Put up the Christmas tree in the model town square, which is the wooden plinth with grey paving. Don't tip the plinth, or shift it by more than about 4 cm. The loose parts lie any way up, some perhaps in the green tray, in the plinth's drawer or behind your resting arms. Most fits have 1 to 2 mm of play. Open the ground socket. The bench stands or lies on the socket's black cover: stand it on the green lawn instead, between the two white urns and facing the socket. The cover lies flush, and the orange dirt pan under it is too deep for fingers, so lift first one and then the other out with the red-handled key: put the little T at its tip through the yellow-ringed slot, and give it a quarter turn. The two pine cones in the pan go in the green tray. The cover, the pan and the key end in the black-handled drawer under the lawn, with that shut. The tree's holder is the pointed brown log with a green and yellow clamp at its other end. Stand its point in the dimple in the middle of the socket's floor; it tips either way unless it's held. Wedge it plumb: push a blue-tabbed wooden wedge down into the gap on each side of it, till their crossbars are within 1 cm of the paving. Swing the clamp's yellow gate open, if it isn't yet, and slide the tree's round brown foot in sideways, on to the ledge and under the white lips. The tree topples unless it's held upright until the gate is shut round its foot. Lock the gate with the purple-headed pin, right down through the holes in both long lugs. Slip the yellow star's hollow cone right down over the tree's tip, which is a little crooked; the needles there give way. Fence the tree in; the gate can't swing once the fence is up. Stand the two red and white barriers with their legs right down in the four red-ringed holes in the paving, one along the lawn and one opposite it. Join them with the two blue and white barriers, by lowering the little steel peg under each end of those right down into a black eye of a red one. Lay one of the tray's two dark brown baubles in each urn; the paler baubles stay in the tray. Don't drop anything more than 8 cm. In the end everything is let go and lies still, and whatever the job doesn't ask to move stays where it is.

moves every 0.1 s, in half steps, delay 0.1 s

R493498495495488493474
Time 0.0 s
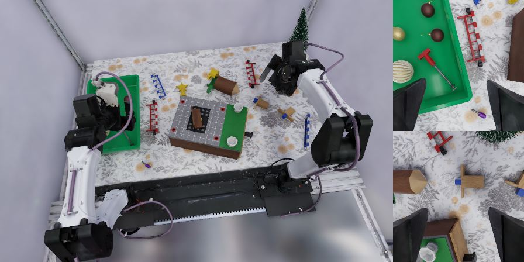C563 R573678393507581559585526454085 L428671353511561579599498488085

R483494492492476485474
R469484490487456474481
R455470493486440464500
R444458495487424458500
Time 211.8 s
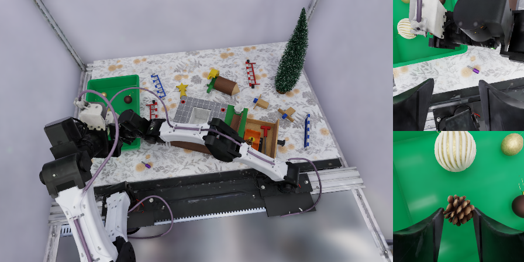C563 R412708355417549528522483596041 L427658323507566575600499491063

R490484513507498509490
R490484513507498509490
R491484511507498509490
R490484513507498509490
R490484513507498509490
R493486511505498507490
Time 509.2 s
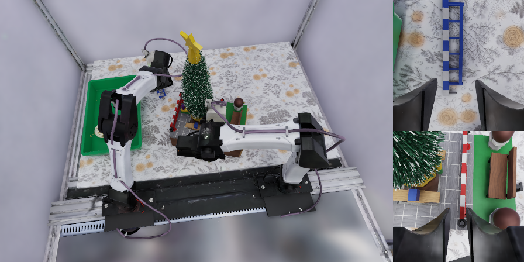C563 R516673346513550586599494489023 L451706418478574563593497537054

R597426598490442499500 L486570533
R566436608488430499500 L488560533498500502500
R504450623489414493500 L492548519496500502500
R461458638489402491500 L493542507494500503500
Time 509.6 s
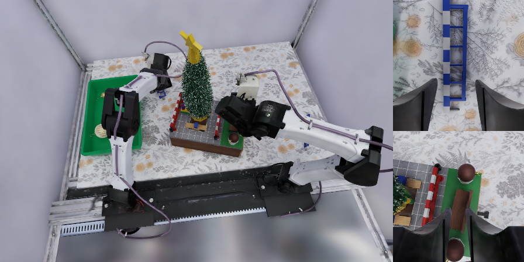C563 R536661362500554584600497502023 L449712422477575562593498537054

R424452646495392493500 L496538500494500503500
R398436645502390500500 L496538498494500503500
R397432639505392509524 L496538498494500503500
R408432632505398511524 L496538498494500503500
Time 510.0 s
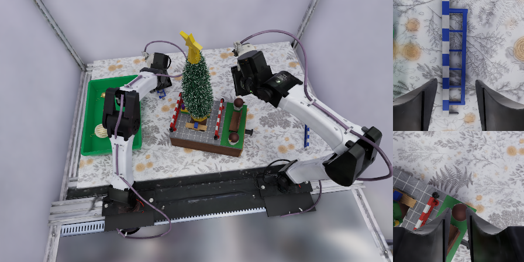C563 R532658386474563574592494538029 L449712422477575562593498537054

R419438621503406512518 L496538498494500503500
R427444610501412512500 L496538496494500503500
R438456581501426510500 L496536496494500503500
R447462558501438510500 L496524498
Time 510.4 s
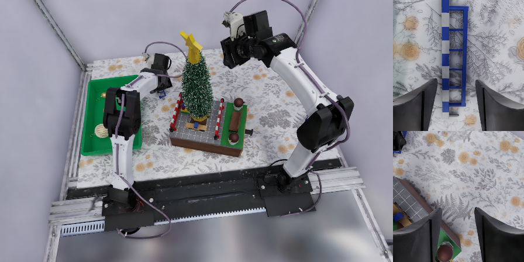C563 R525650410451562561576496565047 L449715421477576560593499537054

R462474518501454510500 L496510500
R472478495501466510500
R482484480501476508500
R484480484503482508500
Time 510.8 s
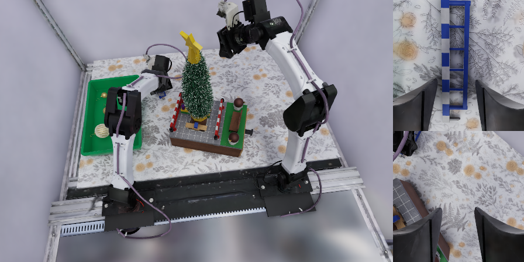C563 R522649414443563553566497575047 L449716421476577560593500537054

R485476490505486511500
R485474494507486511500
R486474496507488511500
R490476499507490509500 L498504498
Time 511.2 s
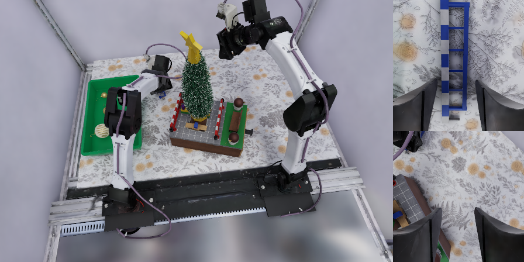C563 R521649412440563550563499577047 L449716422476576560593500537054

R492478499507494507500 L498504498
R494480501507498507500 L498504498
R496482502505500505500 L498502498
R500486500
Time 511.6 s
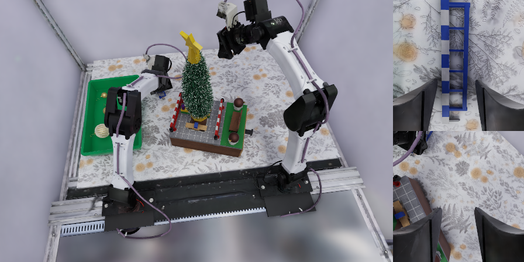C563 R520648413437559550561499579047 L449716422476576560593500537054

R502492496
R502494496
R502496496
R502502498
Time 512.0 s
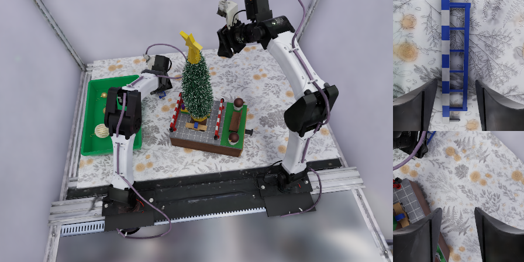C563 R520646413436558551561498579047 L448716422476576560593500537054

R502508500
R502510500
R502510500
R502510500
R502510500
R502510500
R502510500 L500504498
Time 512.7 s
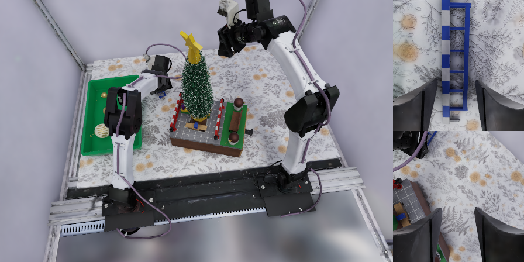C563 R520646412436558551561498579047 L448716422476576560593500537054

R502508500 L500506498
R502506500 L500506498498500500460
L500506498498500500460
L500506498498500500460
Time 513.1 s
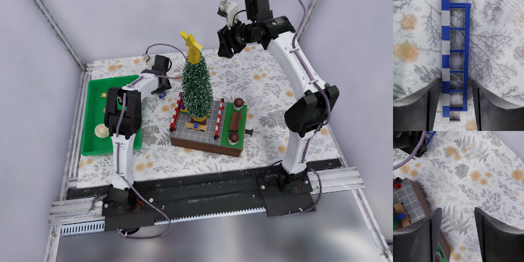C563 R520647412437559550561499579047 L448716422476576560593500537034

L500506498498500500466
L500506498498500500466
L500506498498500500466
L500506498
L500506498
L499492494
L499480490496500502490
L499464490
L497450490
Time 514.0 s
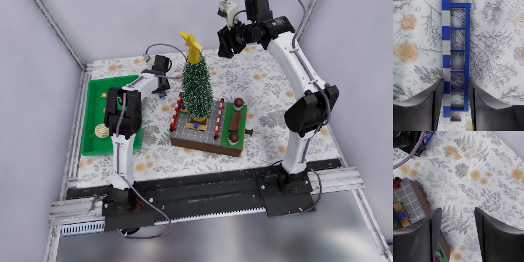C563 R520647412437559550562499579047 L448716422476576560593501537034

L500436496
L502422504504500498490
L503426510508500497490
L505434513510500497490
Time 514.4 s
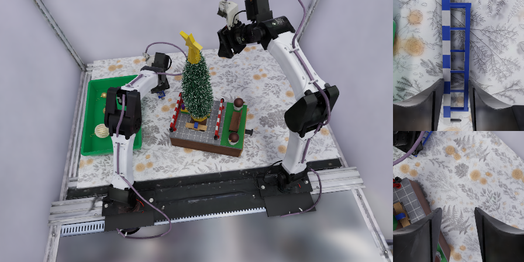C563 R520647412437559550562499579047 L448713420475579556593503537034

L505442513510500497490
L504440515512500497490
L506440519515500496490
L506442519515500496490
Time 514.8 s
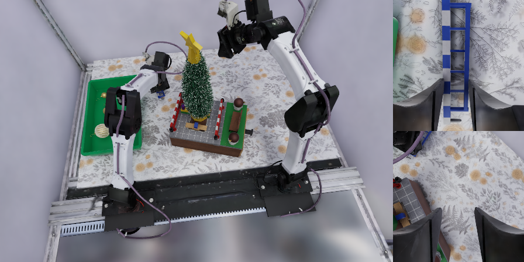C563 R520647412437559550562499579047 L448713419474580555593504537034

L506444519515500496490
L504448515513500495490
L503456510510500497490
L503470508508500497490
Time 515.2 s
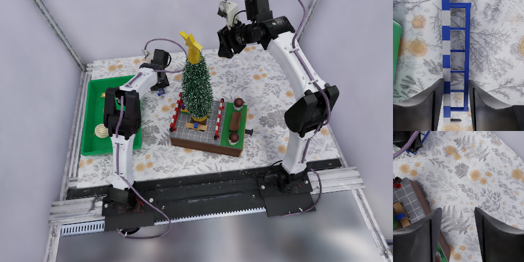C563 R520647412437559550562499579047 L448708421475577558593502537034

L502490504
L502508500
L502514500
L502514500
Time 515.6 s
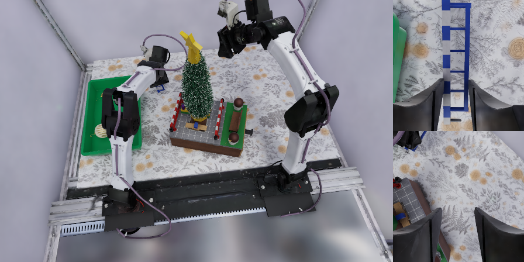C563 R520647412437559550562499579047 L448704422476576560593500537034

L502514500
L500514498
L500514498
L500514496
L500516496
L501516494
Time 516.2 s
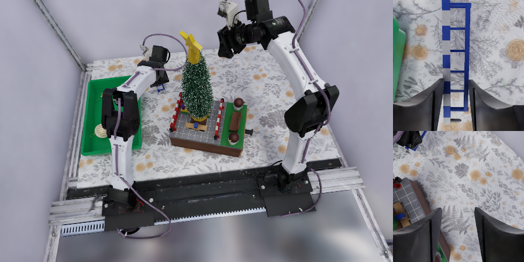C563 R520647412437559550562499579047 L448704422476575561593499537034

L499516494
L501514494
L500512496
L500508498
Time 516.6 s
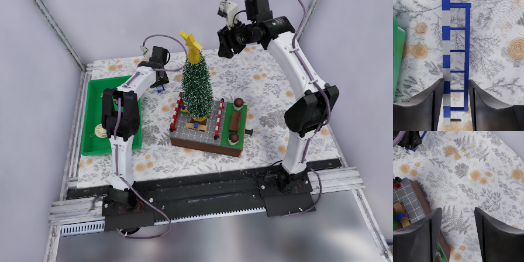C563 R520647412437559550562499579047 L448705422476576560593500537034

L500506500
L500506500
R489500509502500500500 L509484507509510507490
R480502518506500503500 L516464514523518511490
R473508521 L528440517538534521490
R471516527504500500500 L538402523551548528490
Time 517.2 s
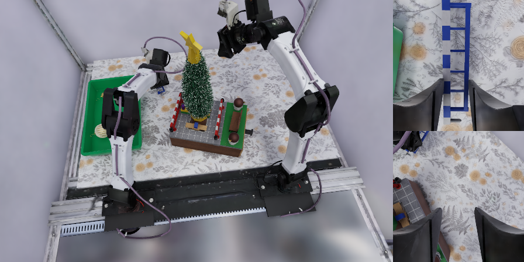C563 R520646413437557552562498579047 L448710420476575562594503533034

R476526517498500498500 L553356532569560532490
R479532508492498497500 L565324544581568534490
R479530504492498497500 L568320542584570536490
R481524504492498497500 L564328536582570538490
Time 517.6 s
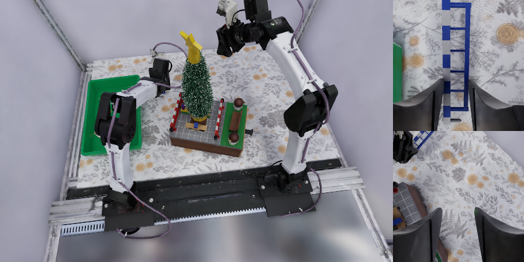C563 R519647415437557552562497578047 L454700420488556582599512506034

R484522502494498499500 L559338529580570540490
R484522502494498499500 L560340523580570540490
R484522502494498499500 L562336517582572540490
R484522502494498497500 L567328514584574538490
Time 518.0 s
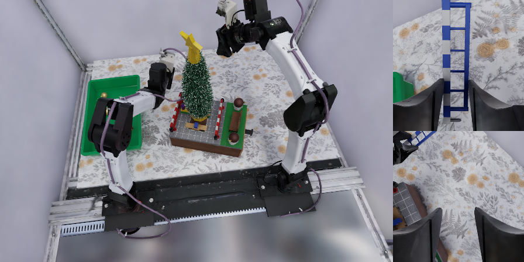C563 R519647415437557552562497578047 L459690421509532594593531481034

R484520502494498497500 L570328508584574538490
R488516503 L564332504586574538490
R496504502 L561352495592574541490
R504492498 L566374486596578544490
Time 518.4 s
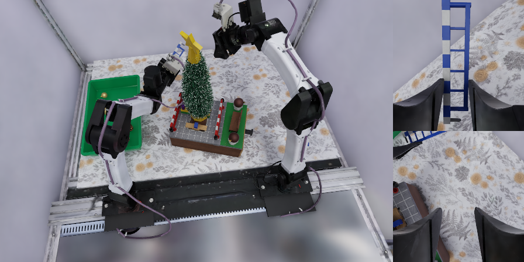C563 R516651415437560549561499579047 L467677423538507592576554465034

R504488498 L574426485589578545490
R504492498 L582482488577578547490
R504494498 L595502495565572548490
R504494498 L605480500561570544490
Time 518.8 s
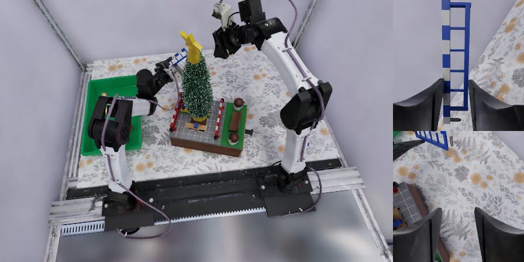C563 R516650415437560550561499579047 L475678423567492574551577462034

R502494498 L611430501570570538490
R502494500 L611408495574572537490
R502496500 L608420491568568536490
R502496500 L600446488556564535490
